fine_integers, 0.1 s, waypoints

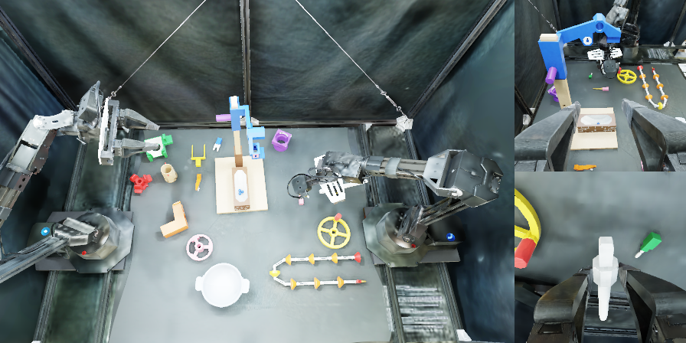R 143 -270 68, 5 -22 -97, 97 24 0, 24. L 148 216 394, 5 -96 -27, -100 -6 3, 42. Camera -251 -6 1043, 43 -2 -90, -2 -100 2
14328,-27020,6757,18268,23267,-2134,2369,14765,21624,39424,14636,-13531,10807,4214

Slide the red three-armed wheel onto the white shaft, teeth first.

14451,-26638,7312,18290,23378,-1791,1160,14824,21621,39467,14670,-13639,10662,4322
